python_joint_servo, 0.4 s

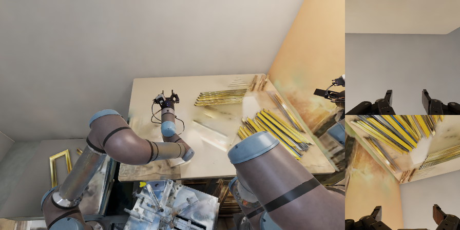R joints 21 -106 117 -143 -47 -29, 461 -719 443, 82 -24 -53, 33 94 10, 88. L joints 38 -40 88 -227 -38 0, 730 1 259, 100 0 0, 0 100 0, 54. Camera -64 -16 940, 66 -1 -75, -3 -100 -2
right.servo_j([0.363, -1.856, 2.033, -2.502, -0.824, -0.498])
right.gripper.move(0.088)
left.servo_j([0.659, -0.703, 1.542, -3.967, -0.656, 0.008])
left.gripper.move(0.054)

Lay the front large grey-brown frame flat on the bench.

right.servo_j([0.077, -1.620, 2.122, -3.107, -0.547, -0.335])
